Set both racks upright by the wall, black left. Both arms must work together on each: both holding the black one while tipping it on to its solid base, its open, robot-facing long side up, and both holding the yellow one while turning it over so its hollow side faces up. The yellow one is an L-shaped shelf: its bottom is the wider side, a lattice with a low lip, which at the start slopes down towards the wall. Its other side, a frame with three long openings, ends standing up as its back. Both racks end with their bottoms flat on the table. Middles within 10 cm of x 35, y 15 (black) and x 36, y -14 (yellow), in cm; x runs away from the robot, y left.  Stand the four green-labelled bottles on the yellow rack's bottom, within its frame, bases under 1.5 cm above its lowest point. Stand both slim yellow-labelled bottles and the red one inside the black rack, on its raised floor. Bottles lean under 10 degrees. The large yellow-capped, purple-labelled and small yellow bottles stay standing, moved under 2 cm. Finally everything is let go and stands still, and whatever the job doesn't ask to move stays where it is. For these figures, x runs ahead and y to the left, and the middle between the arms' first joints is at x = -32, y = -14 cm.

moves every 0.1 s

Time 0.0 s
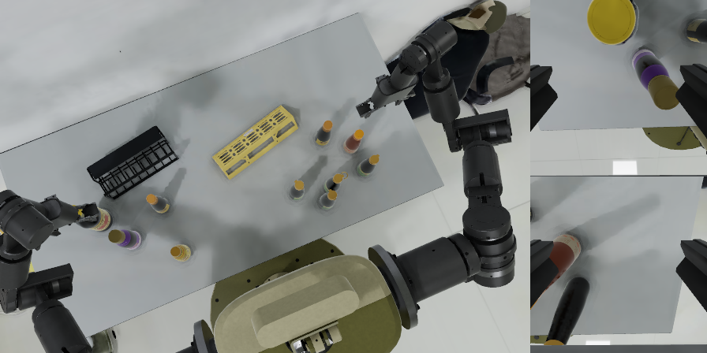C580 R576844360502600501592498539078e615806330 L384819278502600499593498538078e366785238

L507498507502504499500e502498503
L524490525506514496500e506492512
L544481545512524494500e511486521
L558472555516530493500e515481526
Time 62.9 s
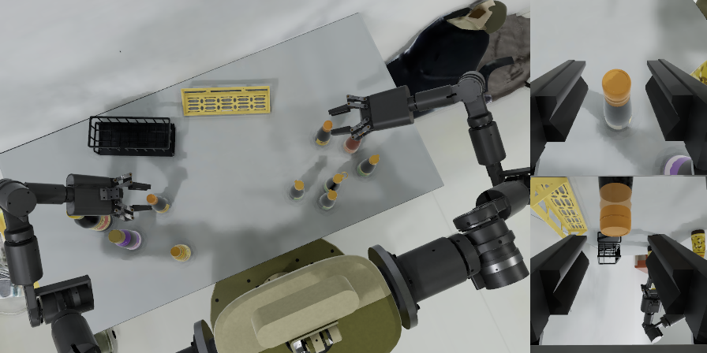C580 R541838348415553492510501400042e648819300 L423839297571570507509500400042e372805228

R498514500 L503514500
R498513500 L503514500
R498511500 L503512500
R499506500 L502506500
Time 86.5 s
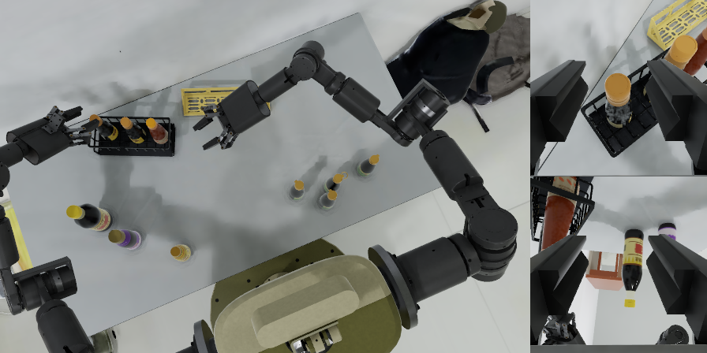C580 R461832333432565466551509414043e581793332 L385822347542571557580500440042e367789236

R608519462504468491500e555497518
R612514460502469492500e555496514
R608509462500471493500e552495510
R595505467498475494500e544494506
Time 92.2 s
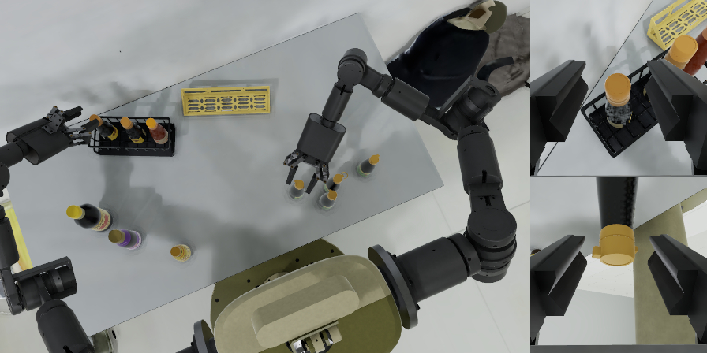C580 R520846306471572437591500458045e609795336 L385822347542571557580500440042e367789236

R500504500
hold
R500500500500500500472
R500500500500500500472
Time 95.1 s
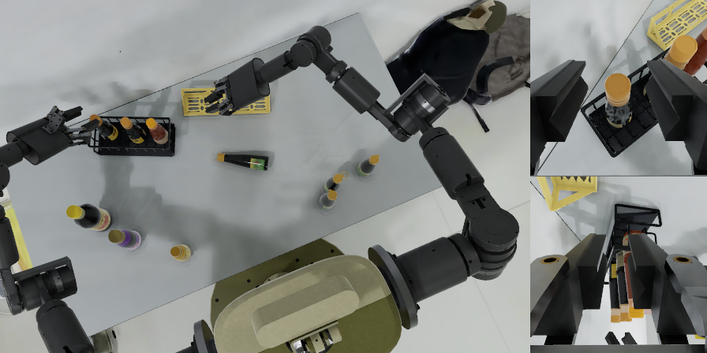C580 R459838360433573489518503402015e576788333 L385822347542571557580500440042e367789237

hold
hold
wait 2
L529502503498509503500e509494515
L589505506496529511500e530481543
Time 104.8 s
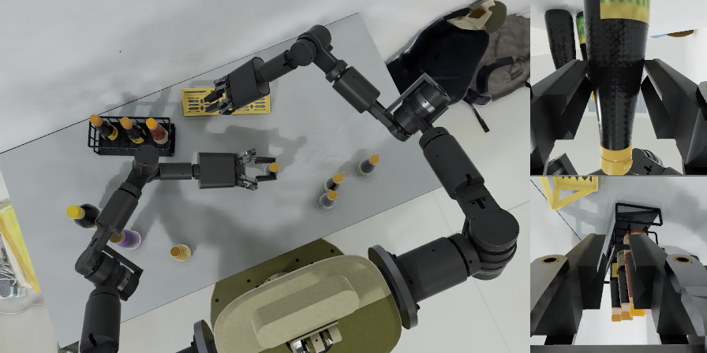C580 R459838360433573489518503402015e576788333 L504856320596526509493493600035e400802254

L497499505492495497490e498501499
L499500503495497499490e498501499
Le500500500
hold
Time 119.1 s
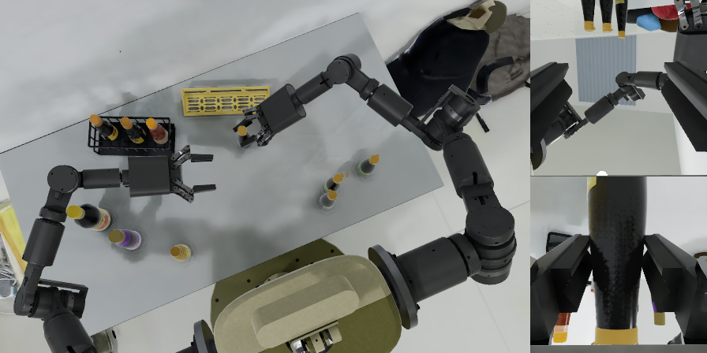C580 R475855347427564475535503406034e597802331 L468820311597524511489500599062e369798233

R421494577501533502490e439494491
R431494563499530502490e441491488
R443495545498524502490e447489486
R458497527498517502490e459490487
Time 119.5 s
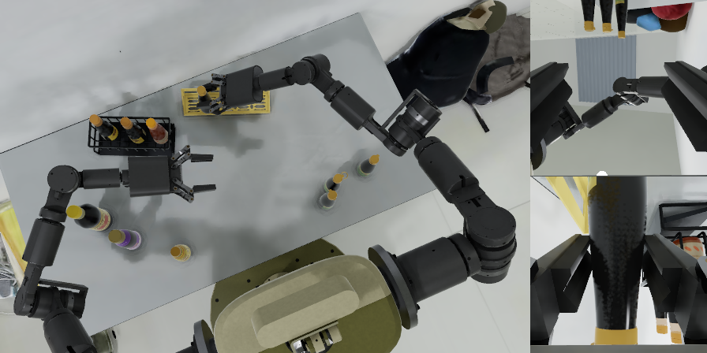C580 R449854372422562505495501400034e575799326 L468820311597524511489500599062e369798233

R475498512499510501490e476494491
R490499504500504500490e491498496
R498499501
hold
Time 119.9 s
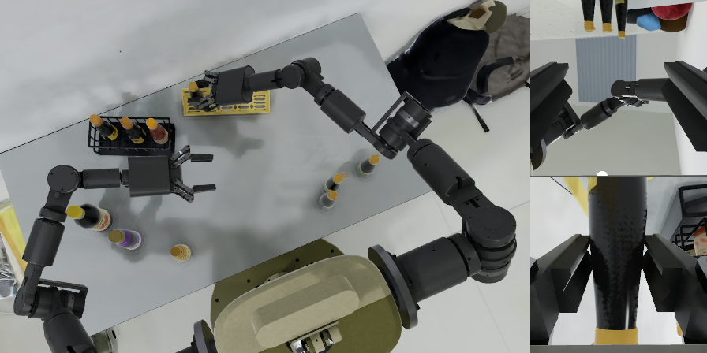C580 R445854374422562509488500401034e570798324 L468820311597524511489500599062e369798233

hold
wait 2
R499506500
R498512500
R497513500499500501490
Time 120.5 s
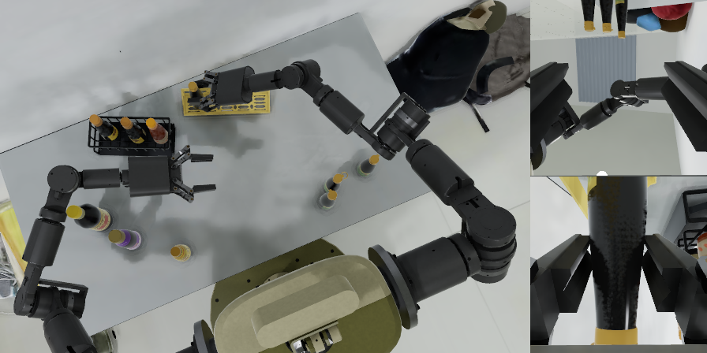C580 R445857375422562509489501401034e568797324 L468820311597524511489500599062e369798233

R498511500
R499507500
R499505500
R500503500500500500522
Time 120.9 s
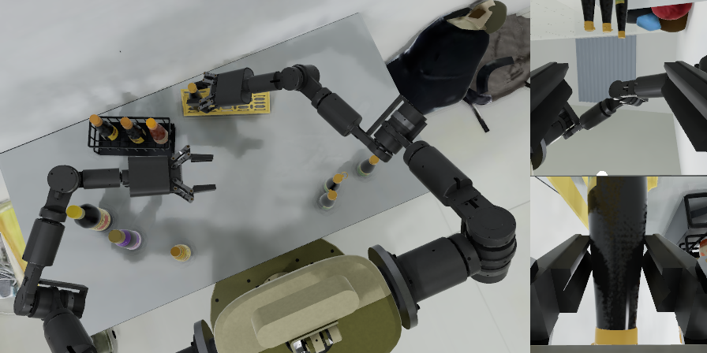C580 R444859375421561509488500401035e566797323 L468820311597524511489500599062e369798233

R500501499500500500522
R500500500500500500521
R500500500500500500508
hold
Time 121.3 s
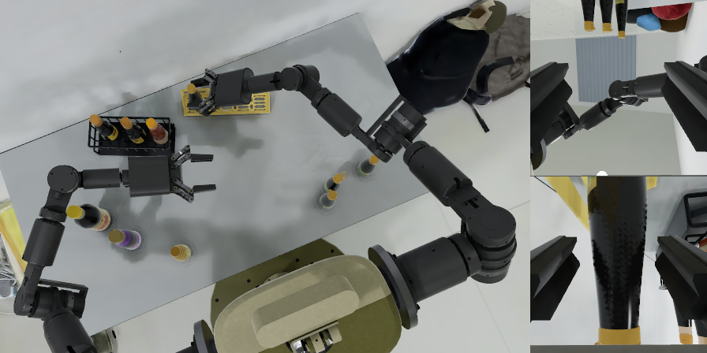C580 R444859375421561509488500401054e567798323 L468820311597524511489500599062e369798233

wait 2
R503495500
R505489499
R507488500
R507489500
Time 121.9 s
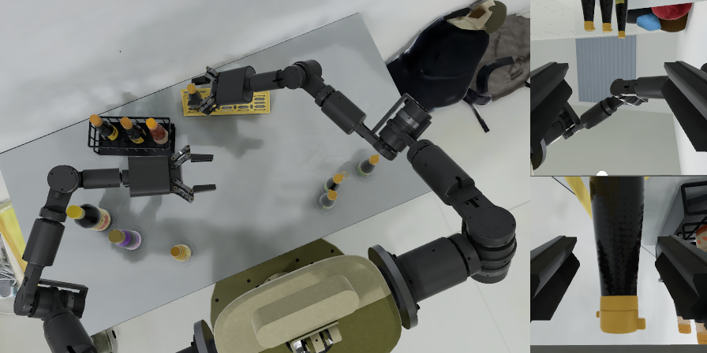C580 R445854375421560509488500401054e570799324 L468820311597524511489500599062e369798233

R507489500
R507488500
R506488500
R506488500
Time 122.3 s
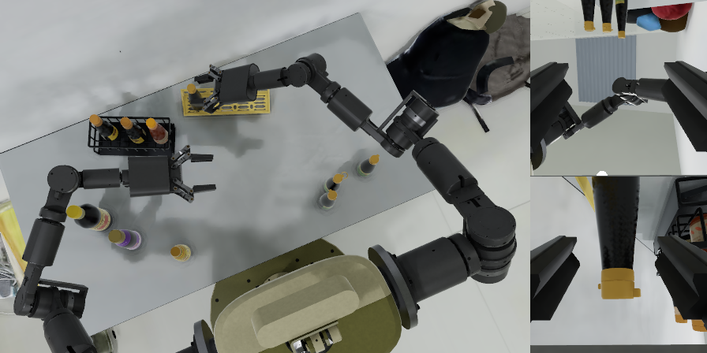C580 R448849374421561509488499401054e575799326 L468820311597524511489500599062e369798233

R507488500
R507488500
R507487500
R506487500
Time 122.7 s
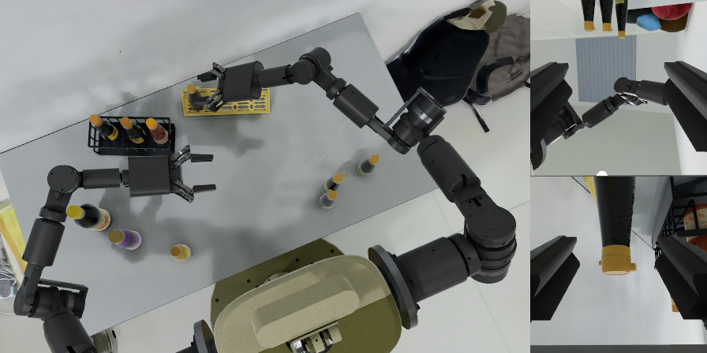C580 R451844373421561509488499401054e578799328 L468820311597524511489500599062e369798233

R504494500
hold
hold
hold
R508501503e504502501
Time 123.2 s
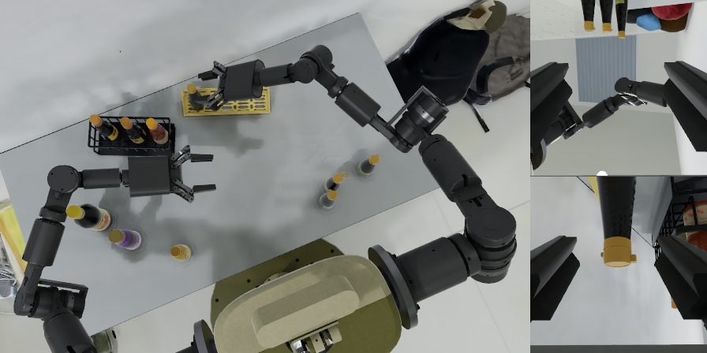C580 R452843374421560509488500401054e581799329 L468820311597524511489500599062e369798233

R530505512500499498500e518508502
R561511524501498496500e534515503
R590514532502497495500e550519502
R611514534504497493500e561519500
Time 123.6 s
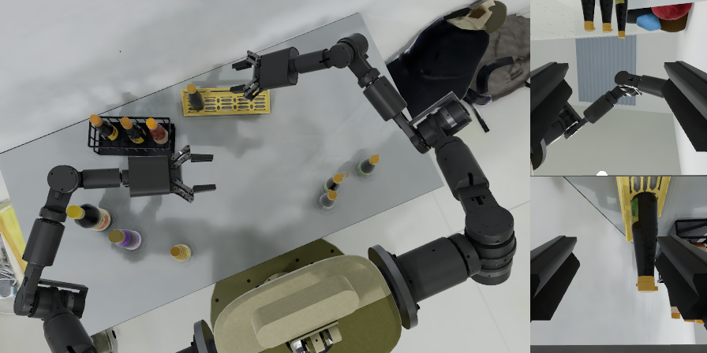C580 R481847384425565508493504400054e596804329 L468820311597524511489500599062e369798233

R623512532507496490500e565515497
R626509525509495488500e563509494
R616504516509496487500e557504492
R593501508507496488500e545500493
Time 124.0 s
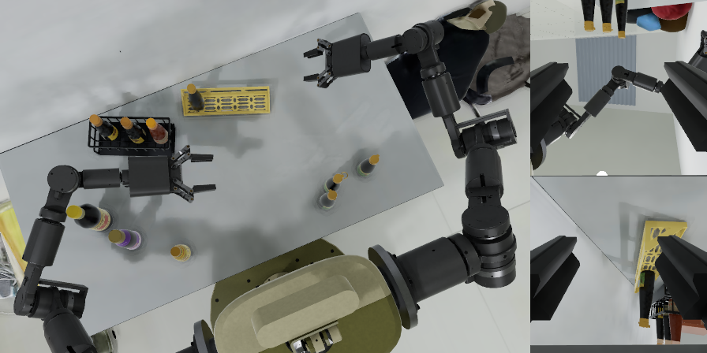C580 R530849392436576512502517401054e619808327 L468820311597524511489500599062e369798233

R557500503504497492500e527498496
R522500501501499497500e511499498
R504500500
hold
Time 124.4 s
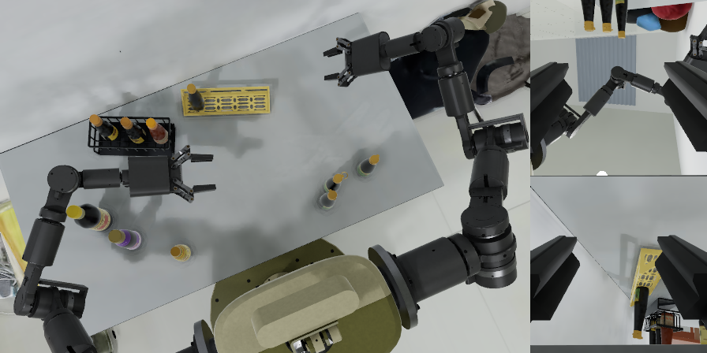C580 R540849393440579513504519402054e626808326 L468820311597524511489500599062e369798233

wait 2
R504504493499498500500e503503497
R514513473495493500500e509506492
R528521448491486500500e516510487
R541522429488479501500e521512482
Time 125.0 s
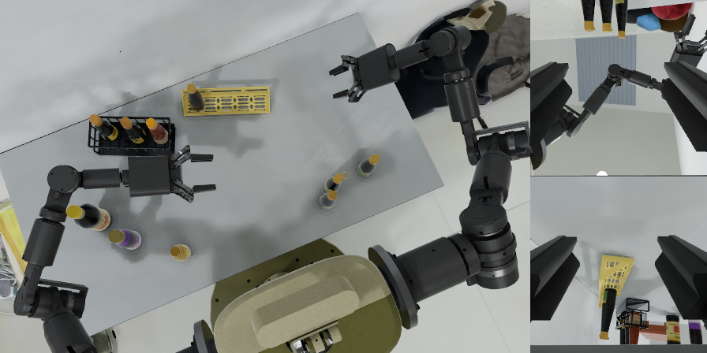C580 R548855377439579495521511403054e630811322 L468820311597524511489500599062e369798233

R549516417486475503500e524512479
R552505414487474506500e526510477
R552495418489475509500e527509476
R549489429491478511500e524506478
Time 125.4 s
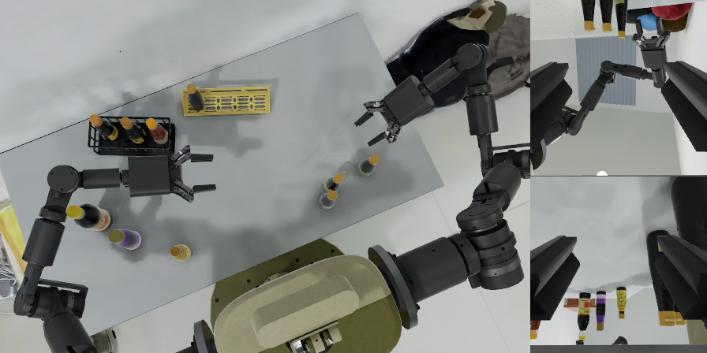C580 R569856342439568459556500417054e640815313 L468820311597524511489500599062e369798233

R539487446493483510500e519504483
R524491468496490506500e511501490
R509496488498497502500e504500496
R502499498
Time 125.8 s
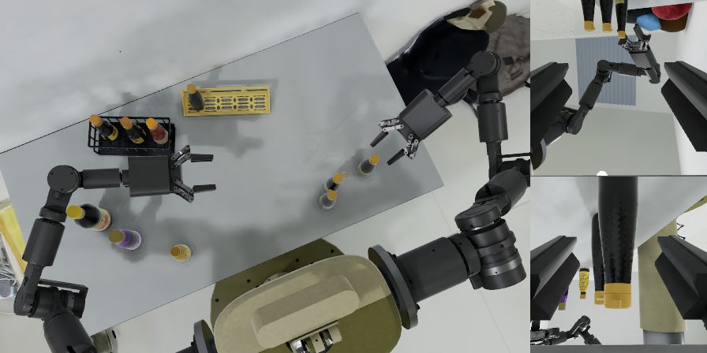C580 R577853330440562449566501425054e644816309 L468820311597524511489500599062e369798233

hold
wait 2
R497504497
R493507493
R491509492
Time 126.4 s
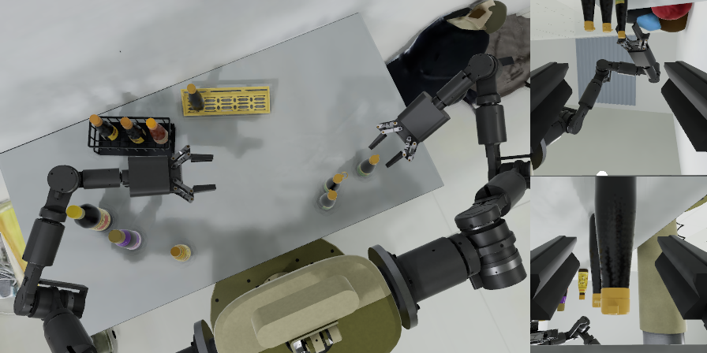C580 R575854328440561448566500425054e644817308 L468820311597524511489500599062e369798233

R491509492
R494506494
R494506495501499500500
R493507494
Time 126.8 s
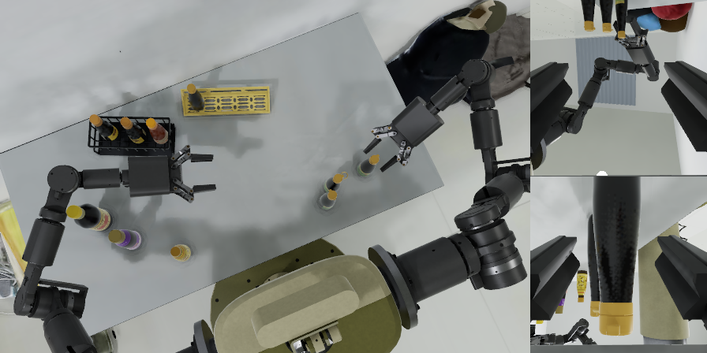C580 R572857326440562448566501425054e643819305 L468820311597524511489500599062e369798233

R493507494
R494506494
R494506495
R495505495
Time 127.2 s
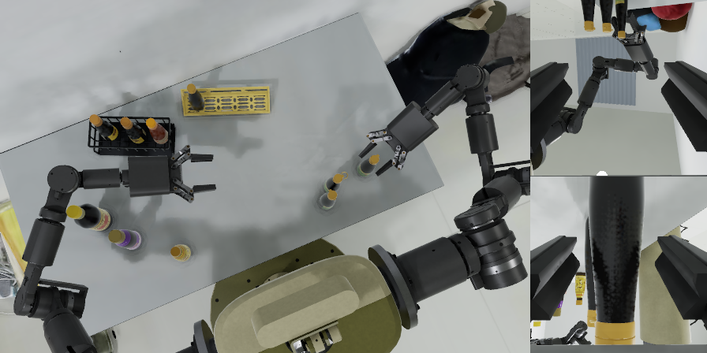C580 R570860323441562448566501425054e642820304 L468820311597524511489500599062e369798233

R497503497
hold
R500500501500500500460
R500500501500500500460
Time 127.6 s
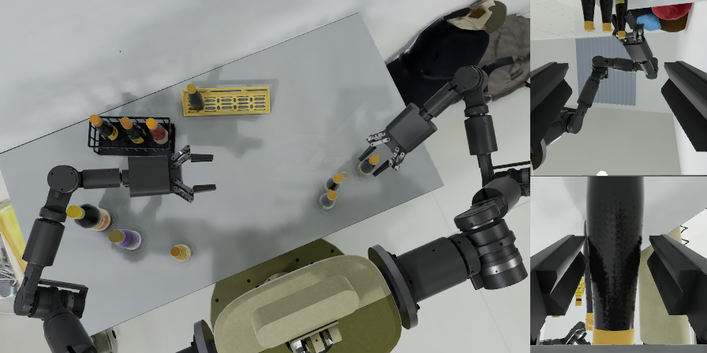C580 R569860323441562448566501425035e642821303 L468820311597524511489500599062e369798233

R500500500500500500460
R500500500500500500466
R500500500500500500466
R500500500500500500466
R500494500
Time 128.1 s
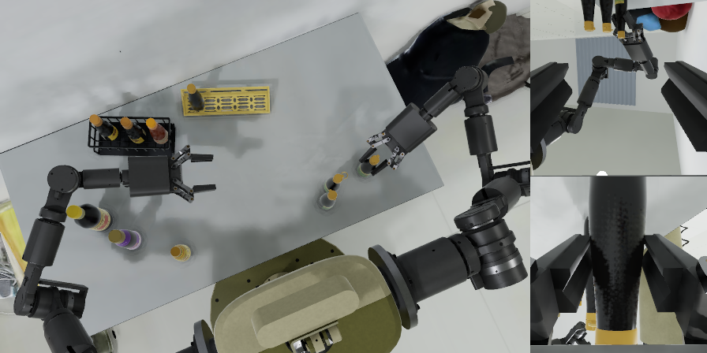C580 R569860323441562448566501425035e642821303 L468820311597524511489500599062e369798233

R500488500
R500486500
R500486500
R500486500
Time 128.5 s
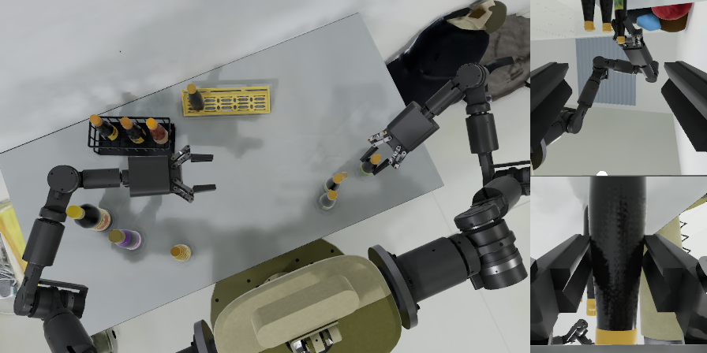C580 R569855322441562448566500425035e642820304 L468820311597524511489500599062e369798233

R500491500
R500497500
hold
hold
R494500504500502501490e497501501
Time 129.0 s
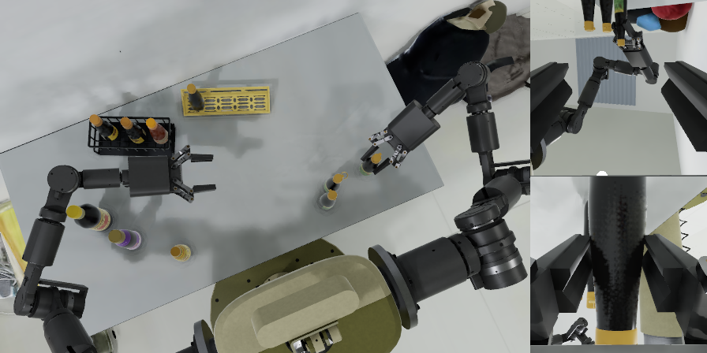C580 R569854323441562448566500425035e641820305 L468820311597524511489500599062e369798233

R477500514498506503490e489502505
R455501528497510505490e478504510
R436500540496514506490e466504516
R420499547494516506490e457502520
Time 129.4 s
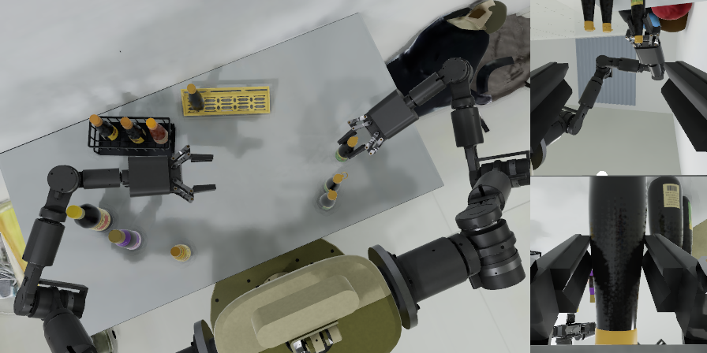C580 R548854336429555457552500415035e631821310 L468820311597524511489500599062e369798233

R408499551493517506490e449498523
R399498551494516504490e443492525
R395498546495515501490e439485526
R396497540496513499490e438478525
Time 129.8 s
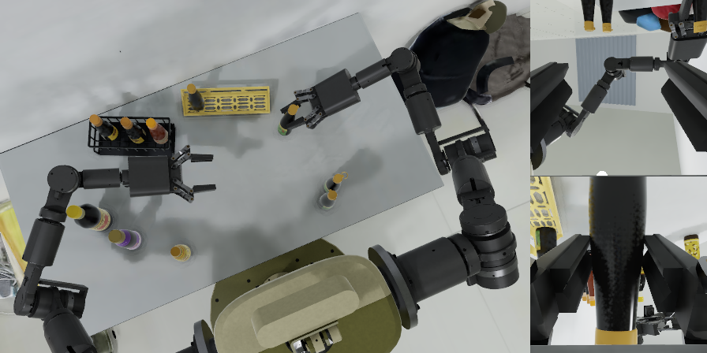C580 R507855358418549470530493405035e608817320 L468820311597524511489500599062e369798233

R402497533499511497490e438472522
R411496528502510495490e442468518
R423496523504509494490e448465514
R437496520506507493490e455466510
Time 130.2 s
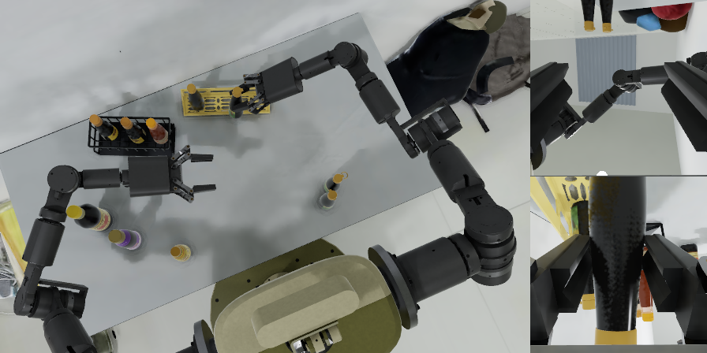C580 R472855369419556484515493401035e585804327 L468820311597524511489500599062e369798233

R452495518507506494490e463469506
R466494514507505496490e474477503
R481495509505502497490e485486502
R493498503e493493501
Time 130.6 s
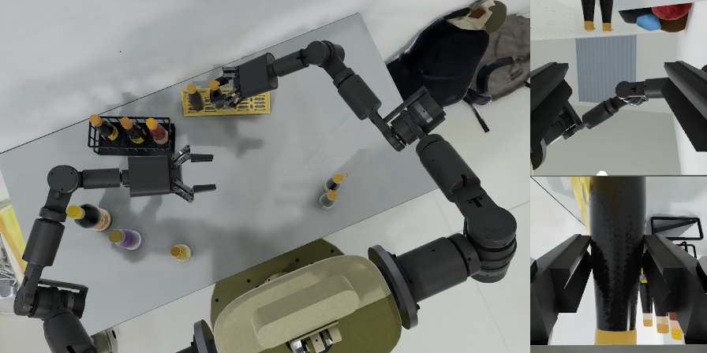C580 R460853374422562492510500400035e575796329 L468820311597524511489500599062e369798233

R498499500
hold
hold
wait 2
R499505500499501501490
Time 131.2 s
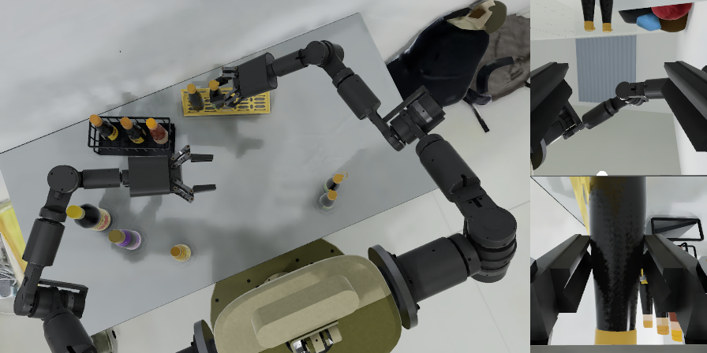C580 R460854375422562493510500400035e574795329 L468820311597524511489500599062e369798233

R498511501
R497514500
R498510499
R499506499
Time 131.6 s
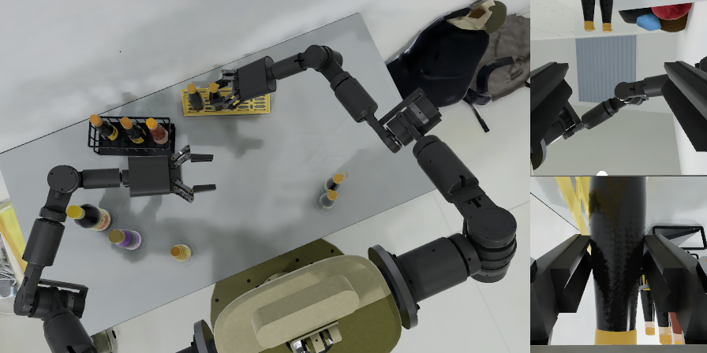C580 R459859374421561492509499400035e572795328 L468820311597524511489500599062e369798233

R500505500
R500503500500500500522
R499501500500500500522
R500500500500500500520
